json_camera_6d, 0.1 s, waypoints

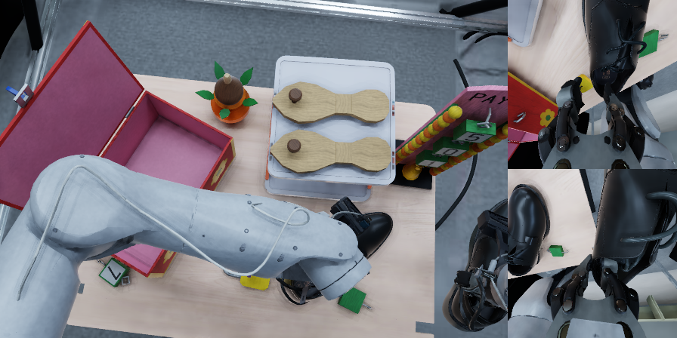R 390 217 765, 0 25 97, 92 38 -10, 7. L 101 177 802, 1 24 97, 62 76 -19, 36. Camera 943, 0 -24 -97
{"right": {"position": [0.390, 0.217, 0.765], "rotation": [0.395, -0.890, 0.227, 0.919, 0.383, -0.096], "gripper": 0.007}, "left": {"position": [0.101, 0.177, 0.802], "rotation": [0.787, -0.600, 0.144, 0.617, 0.762, -0.194], "gripper": 0.036}}

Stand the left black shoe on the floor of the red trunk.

{"right": {"position": [0.390, 0.217, 0.765], "rotation": [0.396, -0.890, 0.227, 0.918, 0.384, -0.097], "gripper": 0.000}, "left": {"position": [0.100, 0.186, 0.833], "rotation": [0.802, -0.581, 0.139, 0.597, 0.778, -0.197], "gripper": 0.036}}
